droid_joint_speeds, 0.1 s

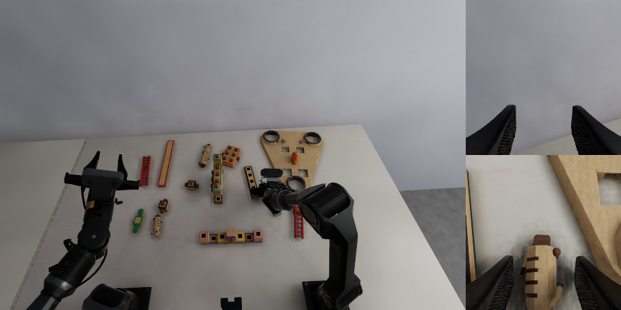R joints 29 116 -48 75 -25 -47, 404 -185 20, 66 -9 -74, -10 -99 3, 50. L joints -20 49 -33 -66 -28 90, 300 294 388, 99 10 5, 12 -88 -47, 46. Camera -96 -35 887, 62 0 -79, -3 -100 -3

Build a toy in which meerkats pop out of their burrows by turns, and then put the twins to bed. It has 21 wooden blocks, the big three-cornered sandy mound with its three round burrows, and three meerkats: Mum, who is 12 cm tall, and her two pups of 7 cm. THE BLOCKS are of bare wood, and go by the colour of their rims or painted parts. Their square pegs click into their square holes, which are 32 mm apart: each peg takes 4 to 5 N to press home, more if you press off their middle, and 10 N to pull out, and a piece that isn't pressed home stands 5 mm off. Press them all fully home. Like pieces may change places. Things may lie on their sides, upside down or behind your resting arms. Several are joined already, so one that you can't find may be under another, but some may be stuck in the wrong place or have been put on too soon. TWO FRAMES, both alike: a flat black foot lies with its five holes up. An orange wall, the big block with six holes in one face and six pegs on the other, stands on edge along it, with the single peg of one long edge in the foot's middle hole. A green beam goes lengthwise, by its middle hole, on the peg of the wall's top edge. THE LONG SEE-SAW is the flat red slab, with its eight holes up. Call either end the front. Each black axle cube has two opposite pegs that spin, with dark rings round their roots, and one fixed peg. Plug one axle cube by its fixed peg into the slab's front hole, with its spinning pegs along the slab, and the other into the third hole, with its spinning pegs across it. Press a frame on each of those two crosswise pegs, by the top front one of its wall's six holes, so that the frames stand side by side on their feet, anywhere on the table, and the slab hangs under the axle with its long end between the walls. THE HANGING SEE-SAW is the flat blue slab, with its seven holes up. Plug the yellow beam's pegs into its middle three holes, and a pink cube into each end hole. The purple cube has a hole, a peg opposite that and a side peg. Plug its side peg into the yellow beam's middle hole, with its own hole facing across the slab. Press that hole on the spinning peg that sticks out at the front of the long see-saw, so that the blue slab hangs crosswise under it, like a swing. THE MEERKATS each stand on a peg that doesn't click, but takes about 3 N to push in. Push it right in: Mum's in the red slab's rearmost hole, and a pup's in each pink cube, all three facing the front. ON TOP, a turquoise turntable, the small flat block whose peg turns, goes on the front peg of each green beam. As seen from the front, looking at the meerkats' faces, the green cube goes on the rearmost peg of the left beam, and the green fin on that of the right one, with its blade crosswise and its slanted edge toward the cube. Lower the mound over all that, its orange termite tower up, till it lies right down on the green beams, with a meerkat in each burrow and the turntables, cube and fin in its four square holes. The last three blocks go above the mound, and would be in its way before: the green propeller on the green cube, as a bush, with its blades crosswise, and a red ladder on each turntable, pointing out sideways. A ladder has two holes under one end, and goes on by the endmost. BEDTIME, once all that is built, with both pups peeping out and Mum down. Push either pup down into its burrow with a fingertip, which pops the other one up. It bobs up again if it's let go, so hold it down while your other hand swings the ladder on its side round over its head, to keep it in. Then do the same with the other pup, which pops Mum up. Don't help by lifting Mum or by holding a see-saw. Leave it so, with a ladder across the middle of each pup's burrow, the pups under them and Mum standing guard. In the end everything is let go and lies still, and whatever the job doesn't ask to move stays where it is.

[-0.01, -0.01, 0.00, -0.01, 0.01, 0.01, 0.50, 0.00, 0.00, 0.00, 0.00, 0.00, 0.00, 0.55]
